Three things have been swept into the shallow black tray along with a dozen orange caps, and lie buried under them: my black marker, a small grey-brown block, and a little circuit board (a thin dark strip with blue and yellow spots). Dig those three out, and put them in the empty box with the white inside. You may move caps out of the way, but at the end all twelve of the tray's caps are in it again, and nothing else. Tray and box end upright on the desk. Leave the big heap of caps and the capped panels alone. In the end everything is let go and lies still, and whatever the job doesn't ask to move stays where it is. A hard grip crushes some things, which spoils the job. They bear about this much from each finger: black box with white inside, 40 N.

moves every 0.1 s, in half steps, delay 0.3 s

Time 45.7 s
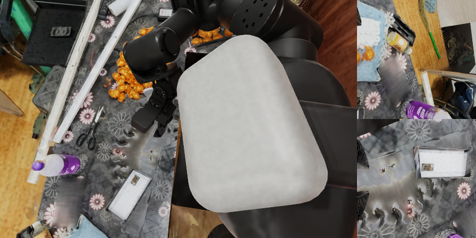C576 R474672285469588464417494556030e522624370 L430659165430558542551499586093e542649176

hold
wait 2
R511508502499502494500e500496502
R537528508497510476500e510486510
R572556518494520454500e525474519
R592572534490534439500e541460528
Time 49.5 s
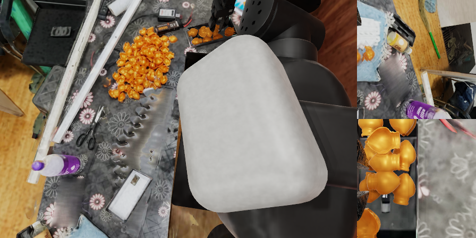C576 R544710415499600500596501527030e564565389 L430659165430558542551499586093e542649176

R503512497
R504510499
R503510497
R504510499
R503512497
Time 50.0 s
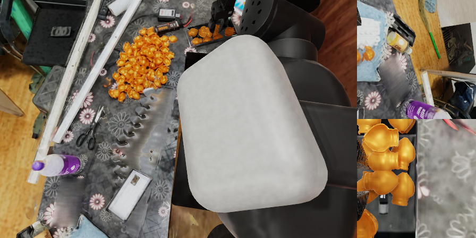C576 R544712415499600500596500527030e563567390 L430659165430558542551499586093e542649176

R504512499
R503510497
R502510498
R502510498
R504506499
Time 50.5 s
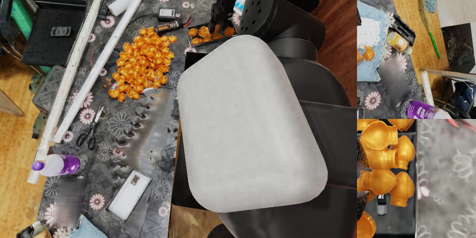C576 R544714415500600500596500527030e563569390 L430659165430558542551499586093e542649176

R503502497
R503502497500498498486
R504502499500498498486
R503502497500500498489
R502502498500500500489
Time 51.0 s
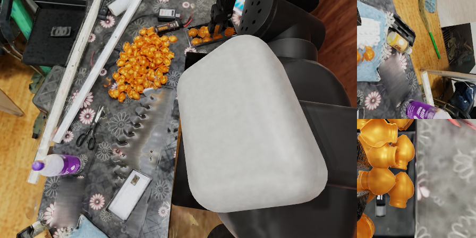C576 R544716415500600500596500527029e562570390 L430659165430558542551499586093e542649176

R502502498500500500489
hold
hold
hold
hold
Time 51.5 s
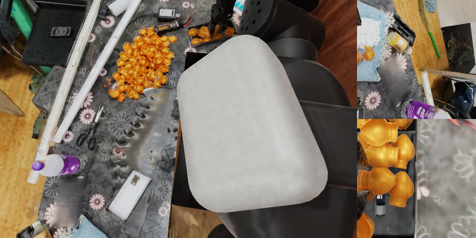C576 R545716415500600500596500527029e562570390 L430659165430558542551499586093e542649176

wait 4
R502494498
R502486498
R507476503500484498490
R508472508501468496490
R509480514502464498490
R511492514502464498490
R519498518501466496490
R519498518501466496490
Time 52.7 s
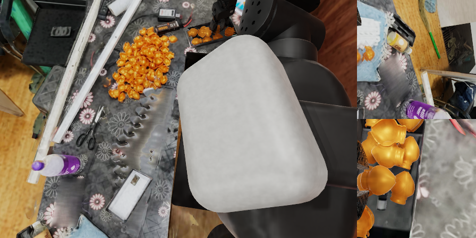C576 R546711416502600500591498542029e563567390 L430659165430558542551499586093e542649176

R519500518501464496490
R518500514500464498490
R518500516500464498490
R520500518501464496490
R519500518501464496490
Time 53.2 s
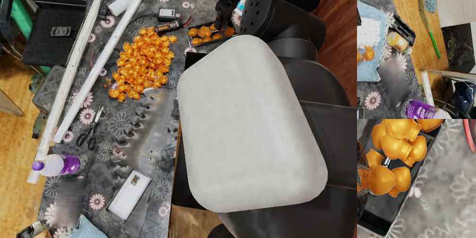C576 R551711420504600502572495569029e562567390 L430659165430558542551499586093e542649176

R518500516501464496490
R520500516501466496490
R520500514499466496490
R522500515501464496490
R524500517501464496490
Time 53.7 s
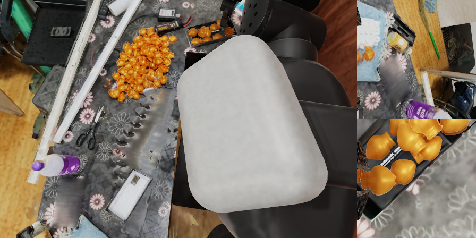C576 R556711425506600505544493589029e562567390 L430659165430558542551499586093e542649176

R525502513499464496490
R524500517501466496490
R524508513501470496490
R519514510501472496490
R515522503501480496490
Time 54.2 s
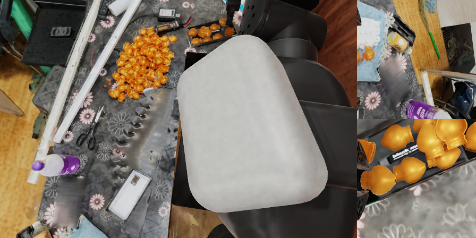C576 R560711429507600507511492599029e561567390 L430659165430558542551499586093e542649176

R508528500500488498490
R504522501500494498490
R506514501
R502512502
R502508502
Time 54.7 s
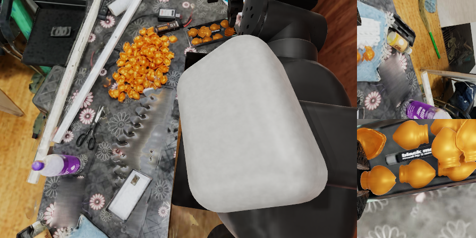C576 R563715431507599509492491599029e561570391 L430659165430558542551499586093e542649176

R502504502
R502500502500498500514
R502500502500498500505
R504500501
R504500501
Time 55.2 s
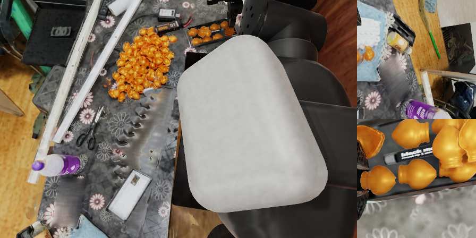C576 R563717431507599509492491599029e560573391 L430659165430558542551499586093e542649176

hold
hold
R502486500
R500470498
R493462495498496509500
R486462491494494520500
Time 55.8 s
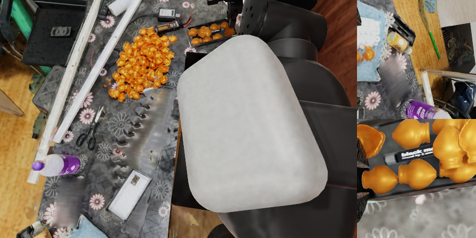C576 R563717431507599509491491599034e561572391 L430659165430558542551499586093e542649176

R499474488491492525495
R502484489490490529495
R506492490491492523494
R506496492493494516500
R499496494495496515500
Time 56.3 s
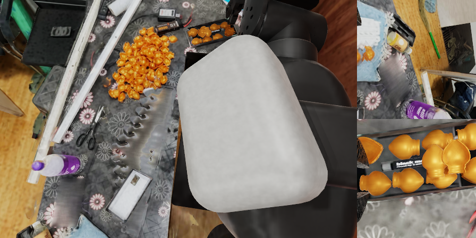C576 R559709428490599504486495599031e563566390 L430659165430558542551499586093e542649176

R501498494497496513500
R501498494497496513500
R497498495495496513500
R499498496495496513500
R499498496495496513500
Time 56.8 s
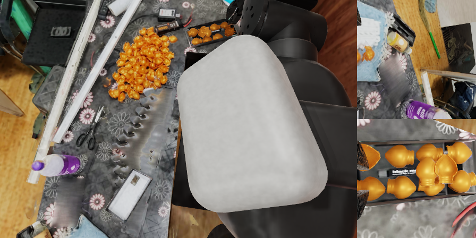C576 R558708426473596498481497598027e564572390 L430659165430558542551499586093e542649176

R503500495496496509500
R505500495496496509495
R501498494496496511495
R506502490496494511500
R502500491494494512500
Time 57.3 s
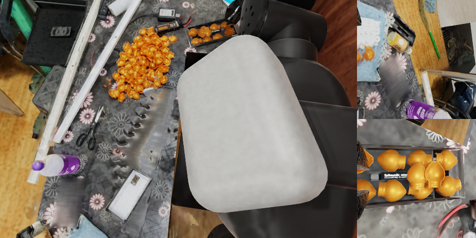C576 R556706425461592492478499598027e564580390 L430659165430558542551499586093e542649176

R508502490495494507500
R507502496
R508504498
hold
hold
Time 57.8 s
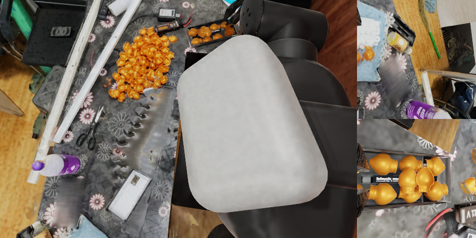C576 R555705423452587487474500597023e564590389 L430659165430558542551499586093e542649176

hold
R493510497
R489518496
R483520498
R481518498
R483516498
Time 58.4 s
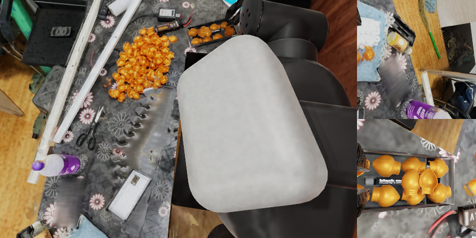C576 R556707423453587487473500596023e564591389 L430659165430558542551499586093e542649176

R484514500
R485512499
R487510499
R488510501
R488510501
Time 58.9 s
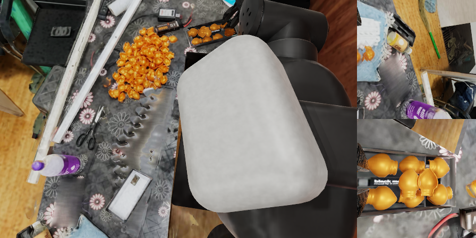C576 R553711422453587487473500596023e564594389 L430659165430558542551499586093e542649176

R488510501
R490510500
R490508500
R490508502
R488508501
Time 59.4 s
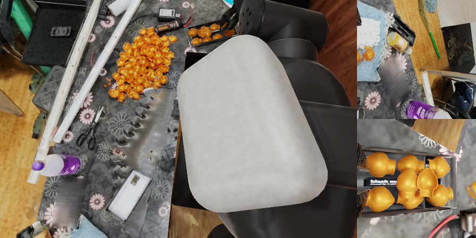C576 R552714421453587487473500596023e563596389 L430659165430558542551499586093e542649176

R488508501
R490508500
R490508500
R490508500
R488506503
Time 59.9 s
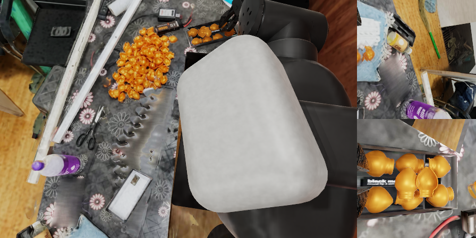C576 R550716421453587487473500596023e563597388 L430659165430558542551499586093e542649176

R490508500
R491506498
R493506497
R493504497
R493504497498502502484
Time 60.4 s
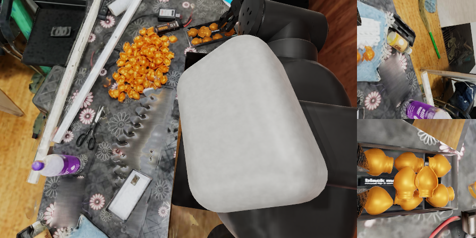C576 R549717421453587487473500596023e563598388 L430659165430558542551499586093e542649176

R493504497498502502484
R495504495500500500489
R497504497500500500494
R497504497498500500494
R497504497498500500494
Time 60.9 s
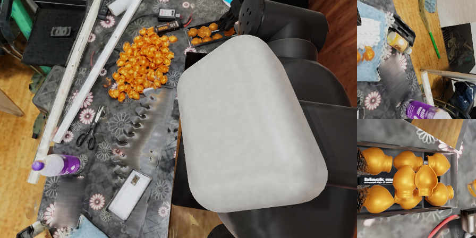C576 R549717422452587487474500596013e563599388 L430659165430558542551499586093e542649176

R497504497
R497502497
R497502497
R497504497
R497504497
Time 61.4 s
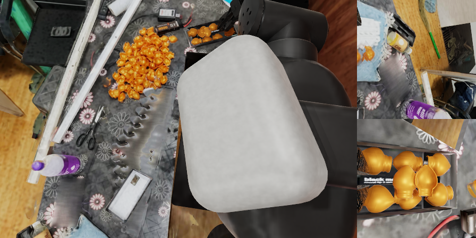C576 R549717422452587487473500596013e563597388 L430659165430558542551499586093e542649176

R497502497
R497502497
R497504497
R502490500501502487490
R506478501504502474490
R507472503490504476490
R482470510478506485490
R494478512475506481490
R500478518477508481490
R502482518476508483490
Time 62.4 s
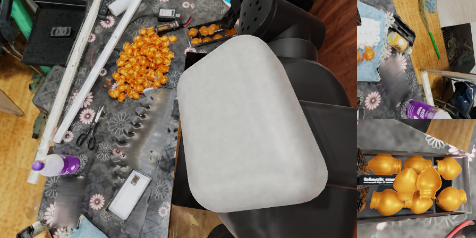C576 R553714420469593482475511596013e563585390 L430659165430558542551499586093e542649176

R503486514472508484490
R509488510473508481490
R519486512477508479490
R522472514495504487490
R525462513513496493490
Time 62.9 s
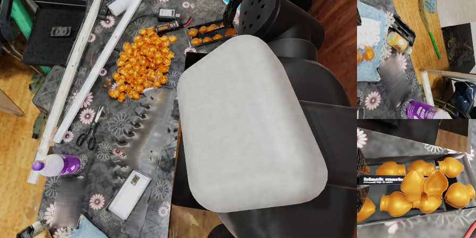C576 R556709422483590459487540591013e560588391 L430659165430558542551499586093e542649176

R507450511523496509490
R486460503526492525490
R493462495525490527490
R505462497526490525490
R511476495513496511490
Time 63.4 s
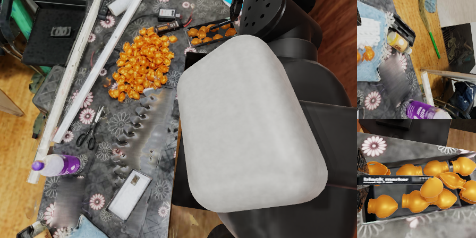C576 R562701425489592464488535593013e563580390 L430659165430558542551499586093e542649176

R509492496
hold
hold
hold
hold
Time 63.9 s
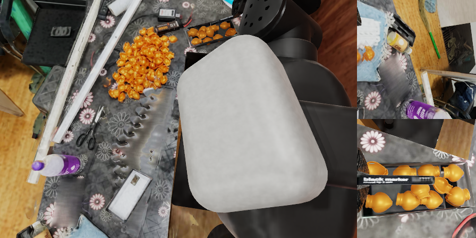C576 R562696425478594475479521596013e570568388 L430659165430558542551499586093e542649176

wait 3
R463472482
R428444465
R401426461
R404428456
R406430456
R408430457
R408430457
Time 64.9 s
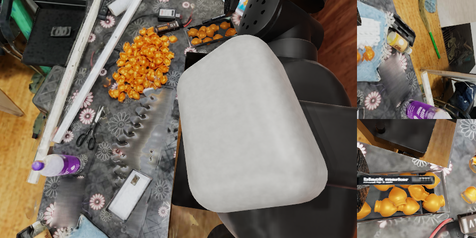C576 R549685418478594475480521596013e572555384 L430659165430558542551499586093e542649176

R408430457
R410430457
R410430457
R411430459
R411430459
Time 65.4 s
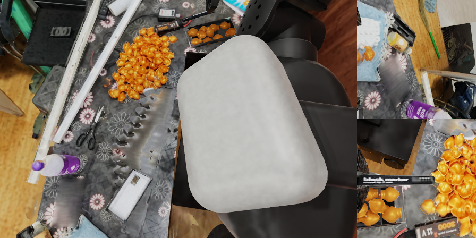C576 R526668407478594475481521596013e570540378 L430659165430558542551499586093e542649176

R411430459
R411432459
R448460477
R484488493
R504502501
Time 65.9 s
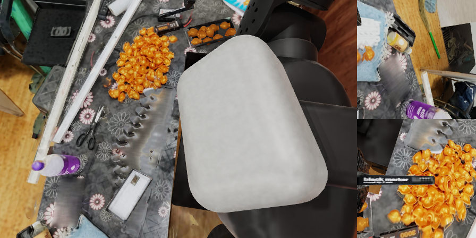C576 R503650396478594474481522596013e565530373 L430659165430558542551499586093e542649176

hold
R500504502e502500500
R498512498498502502490e504510507
R490526494497504505490e508522517
R487540487493506506490e510536526
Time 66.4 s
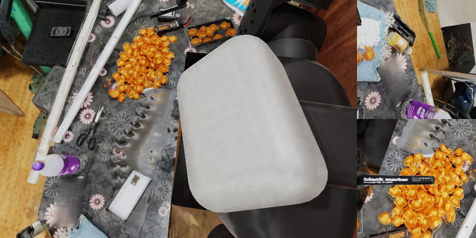C576 R499647394478594475479521596013e563529372 L430659165430558542551499586093e542649176

R481552478490506509490e512550534
R475564471488508509490e511562539
R466572460486508509490e506574544
R459580446483508508490e500586543
R451586429481506508490e491596543
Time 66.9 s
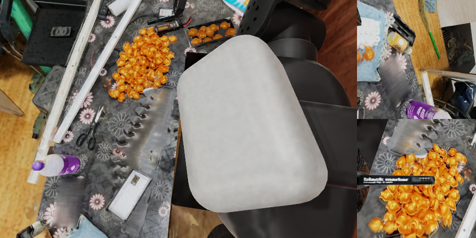C576 R495656390472591470482525595013e565538378 L430659165430558542551499586093e542649176

R443590412479502509490e480606539
R437592395479500507490e469612534
R433588376481498504490e457616526
R428582356482494504490e442616517
R427572340484490504490e428612506
